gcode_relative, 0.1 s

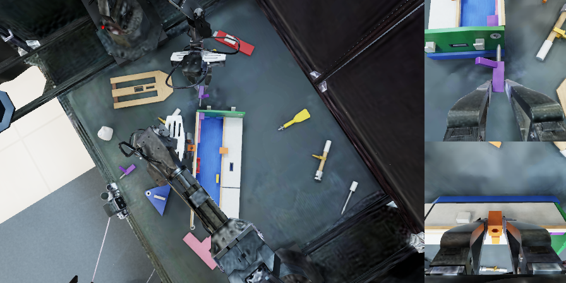R -33 27 88, 26 -18 -95, 57 82 0, 18. L 92 166 80, -32 -59 -74, -83 56 -8, 13. Camera -4 -55 863, 5 8 -100, 85 -52 0

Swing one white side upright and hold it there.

T1 G91 G1 X-0.2 Y0.2 Z-0.4 A-0.1 B-0.4 C0.1 S0.0
T2 G91 G1 X0.0 Y0.0 Z0.0 A0.0 B0.0 C0.0 S0.0
